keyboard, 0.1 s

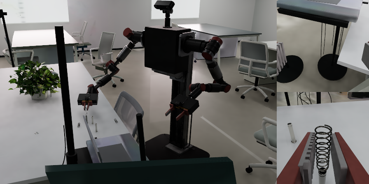R -368 758 1742, 3 22 -97, -100 -1 -4, 14. L 192 648 1383, -68 36 -64, -68 -1 73, 70. Base. Camera 868, 0 34 94, 100 0 0

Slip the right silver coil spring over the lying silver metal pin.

R> f1 x7
